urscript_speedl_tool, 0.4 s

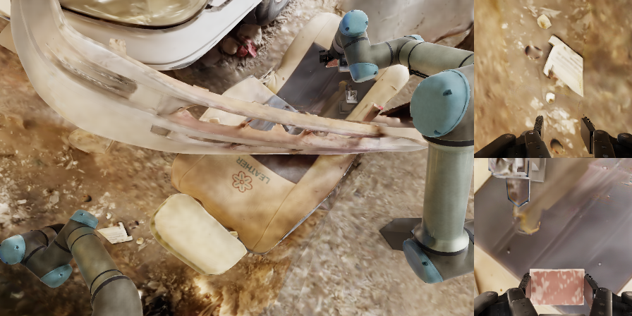R 369 1178 595, 9 99 12, -99 10 -7, 61. L -582 1274 -20, 17 97 20, -62 26 -74, 46. Camera 1433, 0 98 19, 100 0 0

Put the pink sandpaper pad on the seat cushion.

speedl(in_tool([0.006, 0.007, 0.057, 0.01, -0.01, 0.00]), a=5) # right
rq_move(196) # right
speedl(in_tool([0.001, -0.016, 0.065, -0.12, 0.00, 0.00]), a=5) # left
rq_move(121) # left
